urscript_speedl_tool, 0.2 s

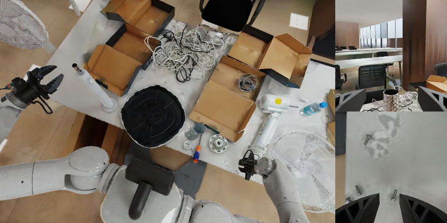R 444 1079 13, -17 98 6, 32 0 95, 21. L -450 615 373, 75 -7 65, 66 0 -75, 59. Camera 1120, 0 95 31, 100 0 0

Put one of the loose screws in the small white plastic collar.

speedl(in_tool([0.007, 0.010, 0.020, -0.01, 0.01, 0.03]), a=5) # right
rq_move(197) # right
speedl(in_tool([0.000, 0.000, 0.000, 0.00, 0.00, 0.00]), a=5) # left
rq_move(85) # left
